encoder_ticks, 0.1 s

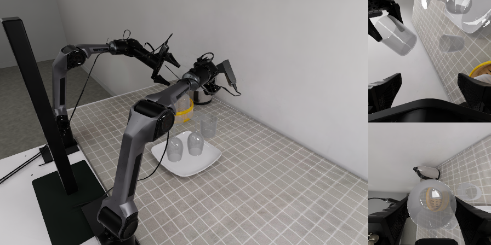R joints 16 114 -116 40 46 19, 517 -41 303, 58 65 -49, 1 -61 -79, 80. L joints 1 107 -95 -62 57 -10, 484 152 266, 49 -74 -47, -28 37 -88, 98. Camera -98 -715 684, 50 67 -54, 80 -60 1
2230,3342,730,2505,2570,2260,80,2054,3263,972,1343,2698,1936,98

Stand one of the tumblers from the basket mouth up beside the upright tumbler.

2217,3350,724,2381,2583,2249,74,2028,3293,924,1474,2666,1949,99
